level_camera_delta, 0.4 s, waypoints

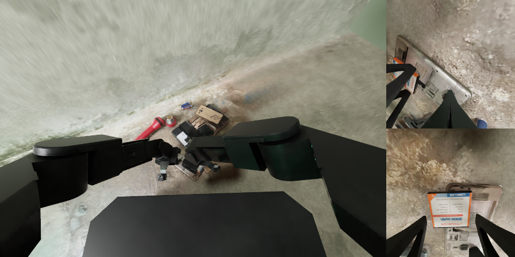R 5 744 244, -1 100 0, -53 -1 -85, 65. L -76 746 250, 42 91 -4, -90 42 9, 0. Base. Camera 766, 0 87 49, 100 1 0

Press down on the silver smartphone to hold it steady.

R501504500500500500501 L500500500500500500500 B500500500
